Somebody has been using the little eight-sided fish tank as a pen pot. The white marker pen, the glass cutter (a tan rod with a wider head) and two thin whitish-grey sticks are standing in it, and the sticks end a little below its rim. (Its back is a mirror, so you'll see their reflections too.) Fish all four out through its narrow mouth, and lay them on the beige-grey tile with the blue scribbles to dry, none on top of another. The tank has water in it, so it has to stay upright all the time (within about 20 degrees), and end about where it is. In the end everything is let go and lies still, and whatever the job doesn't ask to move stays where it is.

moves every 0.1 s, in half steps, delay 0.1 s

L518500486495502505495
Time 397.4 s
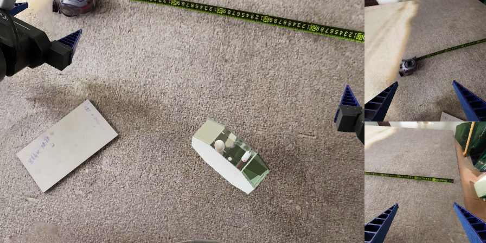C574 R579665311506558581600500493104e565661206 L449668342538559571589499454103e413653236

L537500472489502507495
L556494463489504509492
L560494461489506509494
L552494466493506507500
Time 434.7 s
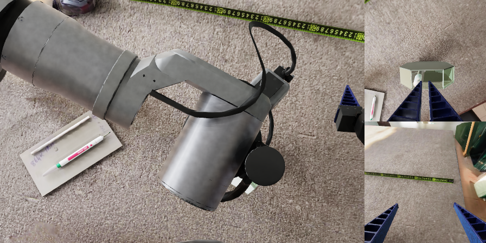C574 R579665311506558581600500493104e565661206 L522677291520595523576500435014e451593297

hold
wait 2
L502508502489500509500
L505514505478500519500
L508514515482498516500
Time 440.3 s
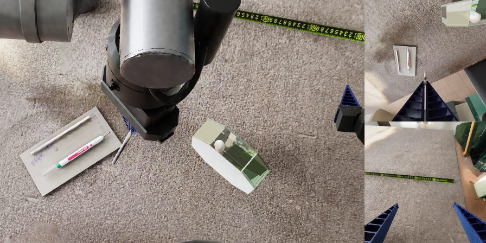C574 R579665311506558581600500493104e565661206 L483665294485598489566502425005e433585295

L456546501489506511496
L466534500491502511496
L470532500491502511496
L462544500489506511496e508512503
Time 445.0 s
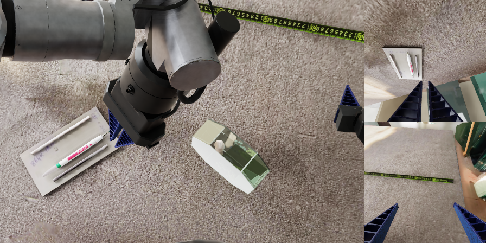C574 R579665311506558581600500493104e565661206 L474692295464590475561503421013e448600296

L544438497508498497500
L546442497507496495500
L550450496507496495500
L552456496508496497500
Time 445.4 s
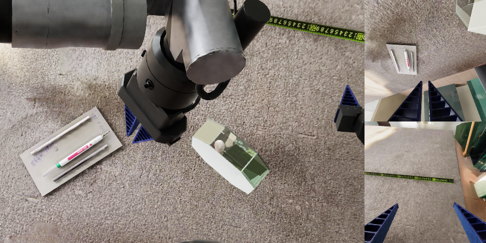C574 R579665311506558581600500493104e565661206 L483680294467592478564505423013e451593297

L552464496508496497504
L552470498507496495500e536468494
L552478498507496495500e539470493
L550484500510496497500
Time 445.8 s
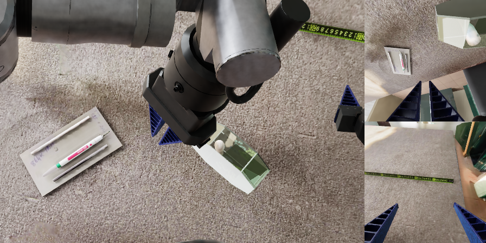C574 R579665311506558581600500493104e565661206 L494674292471594481566506425016e457589296

L548492498508494497500
L550496496507494495500
L546498499507494495500
L544498499508496497500
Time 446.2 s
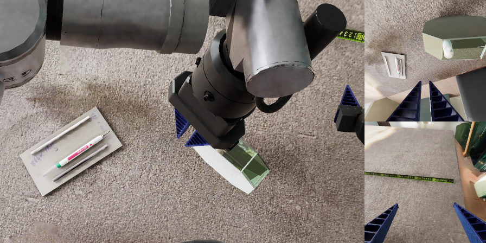C574 R579665311506558581600500493104e565661206 L504673292474595485569508429016e464587294

L540498499508496497500
L538498500507494495500
L534500500507494495500
L532500500507496495500
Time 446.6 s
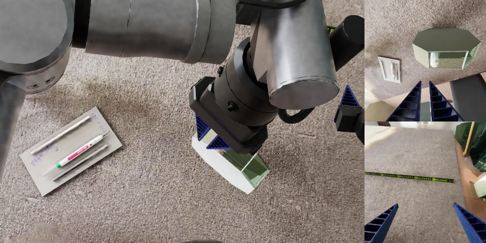C574 R579665311506558581600500493104e565661206 L512674291477597489572510432016e469587293

L526502499507496495505
L522504501508494497505
L514502498506498499500
L508504501
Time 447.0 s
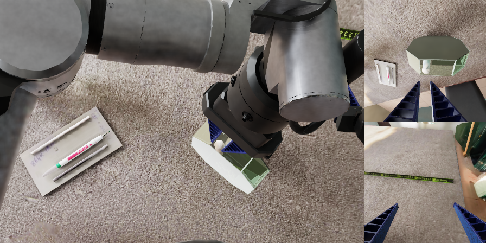C574 R579665311506558581600500493104e565661206 L517675290480598493575511435020e472587292

L504506502
L504508502
L500510502
L498510502
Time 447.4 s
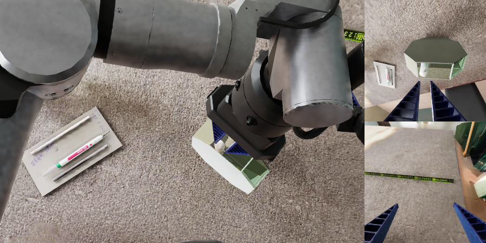C574 R579665311506558581600500493104e565661206 L518676290480598494575511434020e473588291

L498506502
L500504502
L500506502
L498504502
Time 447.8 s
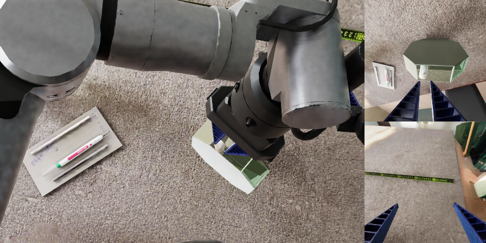C574 R579665311506558581600500493104e565661206 L518678290480598494575511434020e473589292

hold
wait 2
L498504504502498498500
L498510504
L498512500
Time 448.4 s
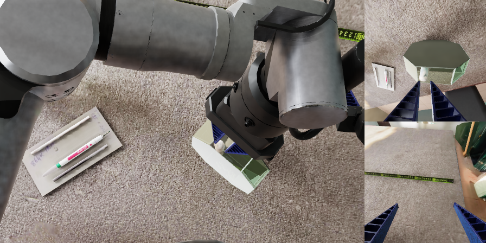C574 R579665311506558581600500493104e565661206 L518679291481598495575511435020e473589292

L500510498
L500506498
L500506498
L504506496
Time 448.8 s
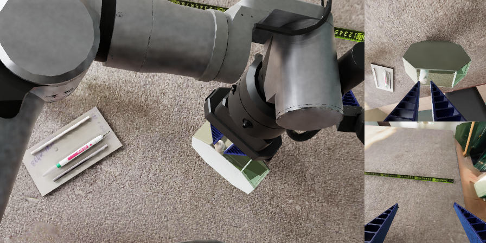C574 R579665311506558581600500493104e565661206 L518680291481598495575511435021e473590292

L507506493
L507506491
L507506491
L505506493
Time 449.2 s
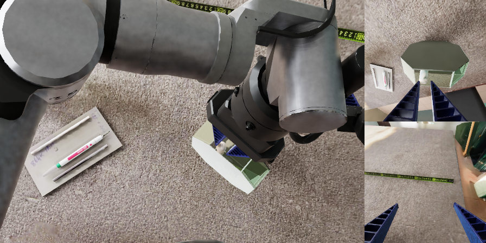C574 R579665311506558581600500493104e565661206 L519681290481598495575511435022e474590291

L502504496
L500504498
L500504498
L500504498
L500504498
L500504498
L500504498
L500504498505500507500
L500504498510500513500
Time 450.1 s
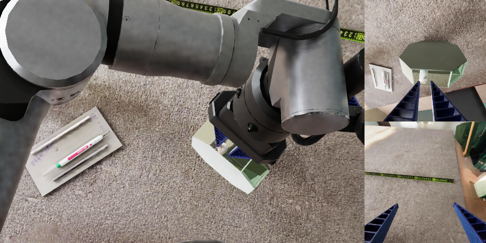C574 R579665311506558581600500493104e565661206 L519681290480598495575512435022e475590291

L502502498509500511500
L500500500507500507500
L500494504
L498492502
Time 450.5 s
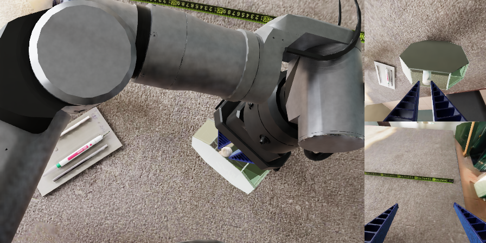C574 R579665311506558581600500493104e565661206 L520681289474597500574520436022e480590289

L496494504
L493496505
L494502503496500496500
L496508502491500493500
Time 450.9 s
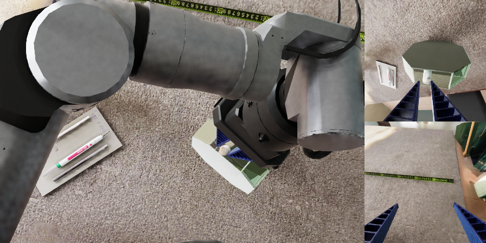C574 R579665311506558581600500493104e565661206 L519681290474597500574520436022e479590289

L500510498491500489500
L502510498491500489500
L500508498493500493500
L500506498495500495500
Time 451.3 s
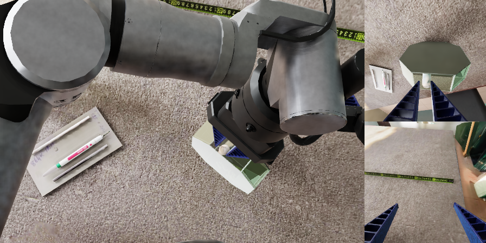C574 R579665311506558581600500493104e565661206 L519683290481598494575511435022e474591291

L502504498
L502502498
L502500498500500500479
L500500498500500500479
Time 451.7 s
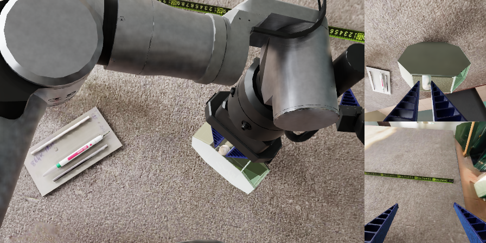C574 R579665311506558581600500493104e565661206 L519683290482598493575509435018e473592292

L500500500500500500486
L500500500500500500486
L500500500500500500486
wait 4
L504496500496500502490
L506490501493500507490
L506478501495498505490
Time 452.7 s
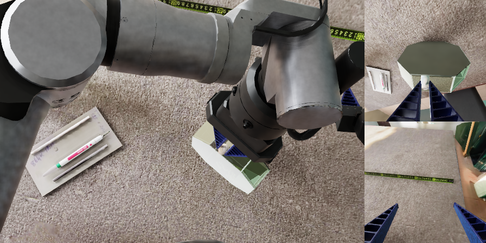C574 R579665311506558581600500493104e565661206 L519683290481598491575509434015e474592291

L506468503496498502490
L502436500
L500410498500500496490
L498392498499500492490
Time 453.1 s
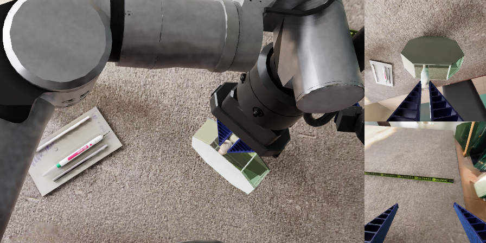C574 R579665311506558581600500493104e565661206 L519674290479597488576508435015e475589291

L493384495497500492490
L491382495497502492490
L491384495497502494490
L472414501501502492490
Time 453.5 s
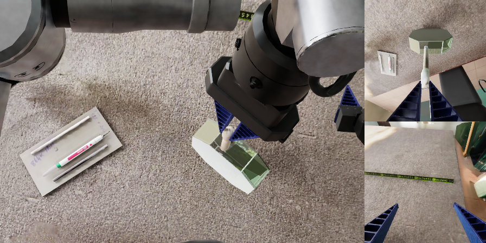C574 R579665311506558581600500493104e565661206 L517651289484598485576503435015e467577292

L453440510505504489490
L437478511507506491490
L435502512509506493490
L433514510509506495490
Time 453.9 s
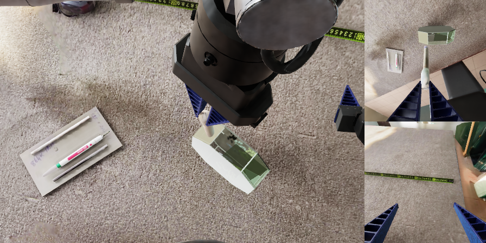C574 R579665311506558581600500493104e565661206 L507641292491599490574500433015e453570292

L435518510509506493490
L433522510509506493490
L436520507507506493490
L440526503507506493490
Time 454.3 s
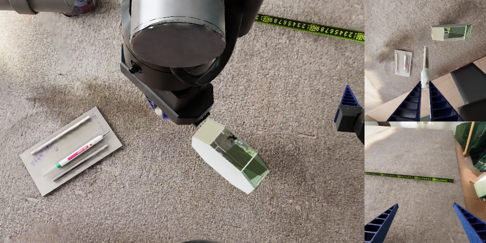C574 R579665311506558581600500493104e565661206 L494645295495600497572501431015e436570291

L438532501509506491490
L443530499507506493490
L445532496507506493490
L443538495511506493490
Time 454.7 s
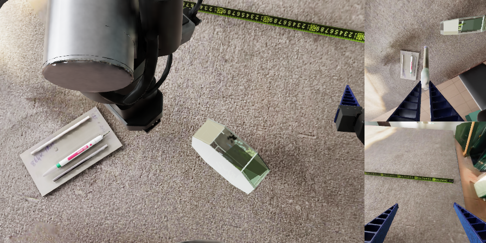C574 R579665311506558581600500493104e565661206 L482651296502600504569501428015e420572287

L451534492507504495490
L454534489507506493490
L449540494511506491490
L456536489505504495490
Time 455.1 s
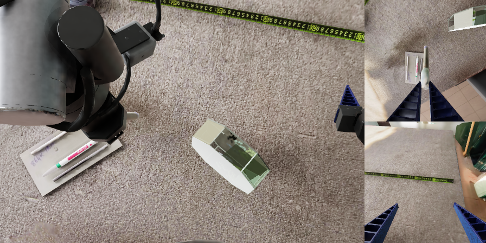C574 R579665311506558581600500493104e565661206 L472658296508599512567503426015e407573279

L460536487505504493490
L454542489511506491490
L462534484505504495490
L464536484505504493490
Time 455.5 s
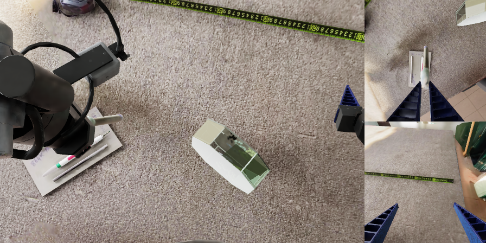C574 R579665311506558581600500493104e565661206 L463666295513597518565505424015e396574270

L457542491511506491490
L464532484505504495490
L468532486505504493490
L461540491511506489490
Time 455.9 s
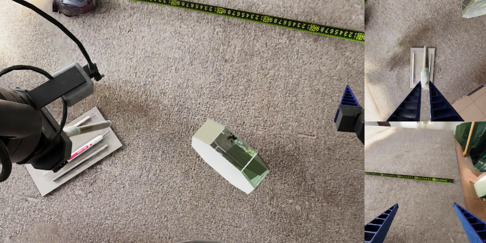C574 R579665311506558581600500493104e565661206 L456673294520595524562507422015e389574260

L450548482509504489490
L454546481511506489490
L458548485511506491490
L458550487509504491490
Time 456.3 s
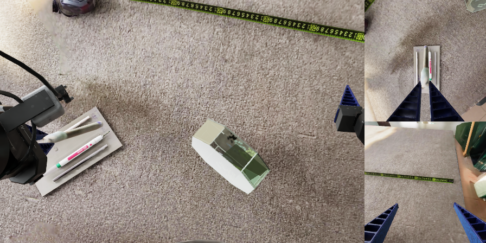C574 R579665311506558581600500493104e565661206 L448681293529590532558510419015e385573250

L469544492505502493490
L475540493
L485536494
L483536494
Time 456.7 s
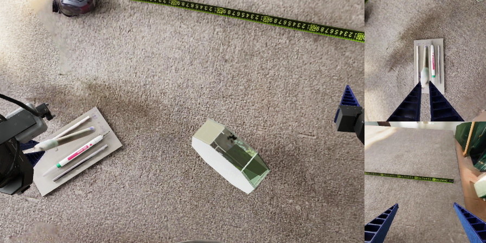C574 R579665311506558581600500493104e565661206 L442690292533588535557511419015e384574249

L481536492
L479534490
L479536488
L479536490
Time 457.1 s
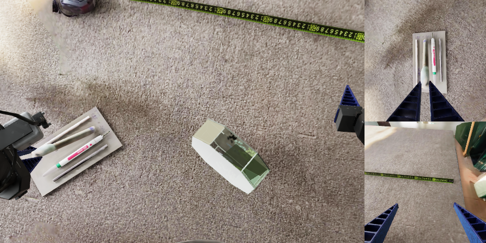C574 R579665311506558581600500493104e565661206 L439696290533587535557511419015e385577252

L483536492
L485536494
L487534495e494528501
L490530497e494528497
